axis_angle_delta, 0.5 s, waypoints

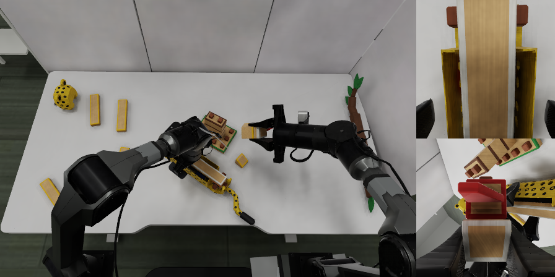R 333 -131 216, 38 72 -59, -79 -9 -61, 31. L 310 48 61, 8 11 -99, 82 -58 0, 98. Camera 4 -2 856, 43 -1 -90, 2 -100 2

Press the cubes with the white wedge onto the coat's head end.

right position: 0.0 0.0 0.0; rotation: -0.12 -0.99 -0.08 0.1; gripper: 0.0
left position: 0.0 0.0 0.0; rotation: 0.54 0.12 0.83 0.1; gripper: 5.7
